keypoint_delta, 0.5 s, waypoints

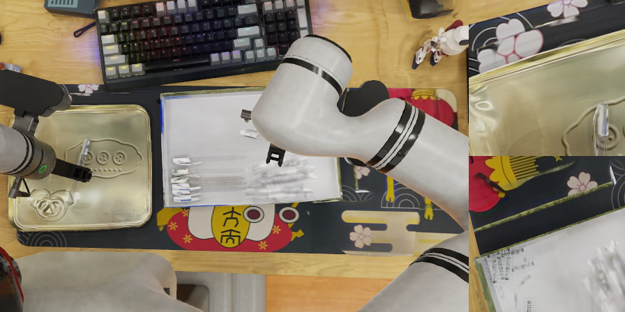R 45 652 88, 0 100 0, -24 0 -97, 8. L -310 697 39, -3 100 -7, 96 1 -26, 26. Camera 714, -4 99 10, 100 4 0

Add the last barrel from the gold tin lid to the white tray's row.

R410499507492501492505501505 L500507499504499500495500502
